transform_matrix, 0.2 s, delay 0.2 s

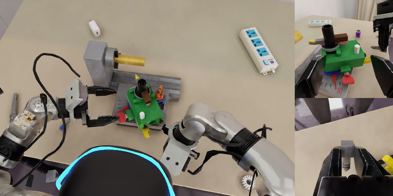R 214 -49 88, -27 19 -94, 19 97 14, 19. L 277 118 163, 43 -88 -19, -90 -44 -1, 70. Camera 46 -38 710, 44 13 -89, 28 -96 0
right matrix: -0.943 0.189 -0.274 0.214 0.139 0.972 0.190 -0.049 0.302 0.141 -0.943 0.088; gripper: 0.019
left matrix: 0.078 -0.899 0.432 0.277 -0.178 -0.439 -0.881 0.118 0.981 -0.008 -0.195 0.163; gripper: 0.070

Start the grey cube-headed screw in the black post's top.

right matrix: -0.723 0.569 -0.391 0.257 0.286 0.762 0.580 -0.016 0.628 0.308 -0.714 0.152; gripper: 0.000
left matrix: 0.246 -0.836 0.490 0.347 -0.342 -0.548 -0.763 0.161 0.907 0.020 -0.420 0.207
